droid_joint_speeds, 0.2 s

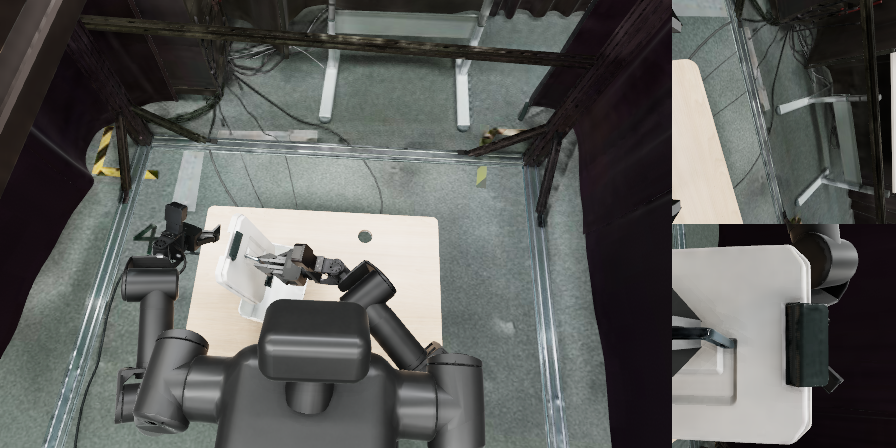R joints -6 -12 42 -110 -1 24 41, 314 175 302, 12 96 -25, 99 -12 0, 9. L joints 9 23 16 -108 7 41 -30, 464 379 211, 78 -21 -58, -27 -96 -1, 107. Camera -14 -37 1379, 39 3 -92, 7 -100 0

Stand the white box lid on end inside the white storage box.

[0.05, -0.02, 0.04, 0.23, 0.03, -0.29, -0.04, 1.00, 0.00, 0.00, 0.00, 0.00, 0.00, 0.00, 0.00, 0.00]
